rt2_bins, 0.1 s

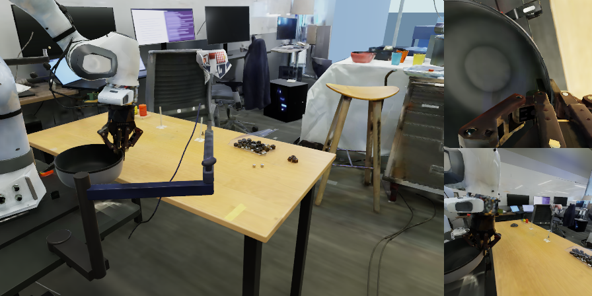R 220 -185 105, -15 6 -99, 95 -26 -16, 6. Camera -316 -940 501, 75 53 -39, 58 -81 0

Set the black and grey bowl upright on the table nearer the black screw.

0 137 133 128 127 128 139 255
